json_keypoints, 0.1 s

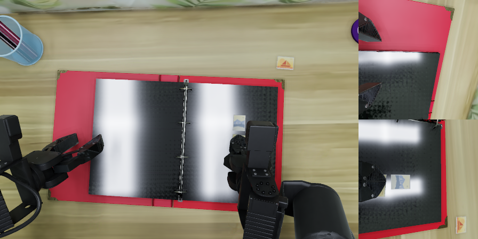R 294 -123 29, 44 0 -90, -6 -100 -3, 0. L 301 230 54, 42 -36 -83, -4 -93 38, 70. Camera 308 -8 720, 6 4 -100, 0 -100 -4
{"right": {"points": [242.1, -123.0, 137.0, 294.9, -113.0, 29.3, 293.7, -133.0, 28.7]}, "left": {"points": [250.7, 273.5, 153.9, 299.5, 188.5, 71.0, 303.3, 272.2, 36.9]}}

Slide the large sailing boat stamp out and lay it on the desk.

{"right": {"points": [252.6, -123.9, 137.3, 304.9, -114.6, 29.3, 303.7, -134.5, 28.8]}, "left": {"points": [250.7, 273.3, 154.0, 299.5, 188.6, 71.1, 303.3, 272.2, 37.1]}}
